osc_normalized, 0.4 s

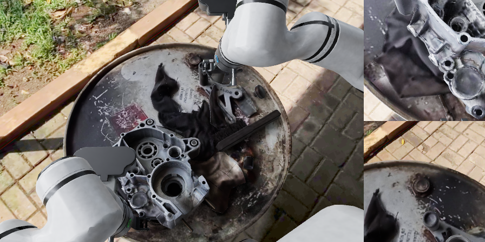R 462 -167 141, 41 -19 -89, -40 -91 0, 35. L 243 154 38, 0 0 -100, -41 -91 0, 21. Camera 142 83 644, 42 -20 -89, -43 -90 0

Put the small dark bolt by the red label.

[0.083, 0.339, 0.001, 0.011, -0.011, 0.276, 0.23, 0.002, 0.003, -0.044, 0.000, 0.000, 0.000, 0.32]
